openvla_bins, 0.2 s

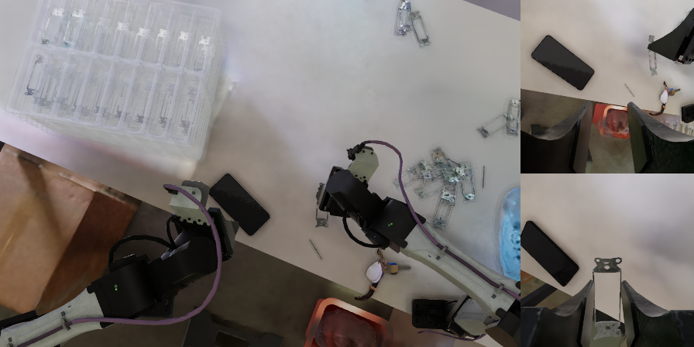R 153 50 1005, -26 -35 90, 93 17 33, 29. L -68 96 834, 40 -54 74, 90 9 -43, 36. Camera 1143, 0 -18 -98

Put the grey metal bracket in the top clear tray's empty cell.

101 117 104 131 95 136 38 145 126 131 134 137 122 104
